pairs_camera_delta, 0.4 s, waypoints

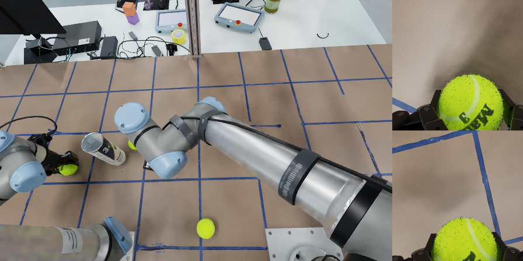R -139 102 696, 3 43 90, -22 88 -42, 64. L -551 163 796, 5 41 91, 85 -49 18, 64. Camera 784, -6 -41 -91

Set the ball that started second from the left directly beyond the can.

R: position x=-114 y=+27 z=+66 rotation rx=+1.7 ry=+2.8 rz=+2.9 grip=-40 | L: position x=+0 y=+0 z=+0 rotation rx=+0.0 ry=+0.0 rz=+0.1 grip=-40
